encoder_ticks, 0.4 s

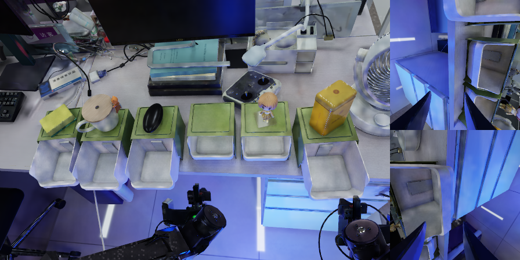R joints 36 43 15 -13 26 111, 238 -217 83, 78 5 -62, -62 -5 -78, 45. L joints -53 76 29 -3 -40 -127, 263 135 75, 78 1 -63, 63 -1 78, 46. Camera 13 7 852, 51 19 -84, 8 -98 -17
2458,2541,2218,1900,2339,3313,45,1450,2914,2378,2008,1593,601,46

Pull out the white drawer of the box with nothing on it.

2458,2541,2218,1900,2339,3313,46,1532,3051,2488,2084,1644,673,46
